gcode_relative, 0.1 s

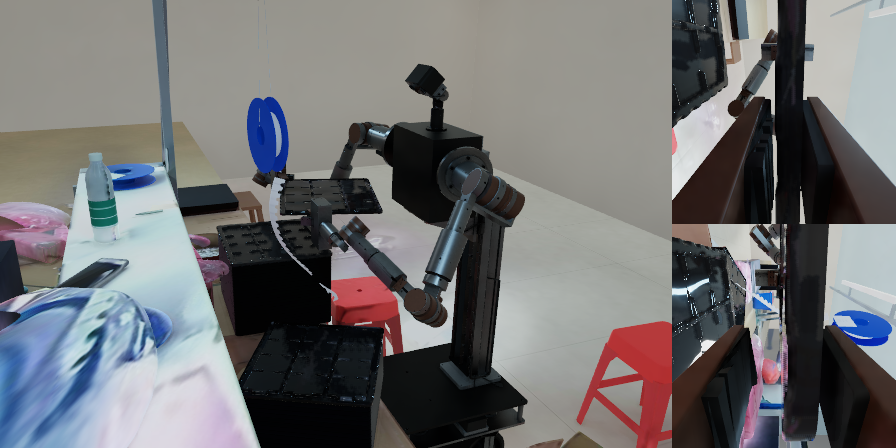R 384 -373 1149, 3 100 0, -1 0 100, 26. L 392 -12 1142, -3 -100 -1, 0 -1 100, 10. Camera 950 1734 1774, -32 -88 -34, -94 35 0

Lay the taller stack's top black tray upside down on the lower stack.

T1 G91 G1 X0.0 Y0.0 Z0.0 A0.1 B-0.2 C0.0 S67.1
T2 G91 G1 X0.0 Y0.0 Z0.0 A0.0 B0.0 C0.0 S0.0
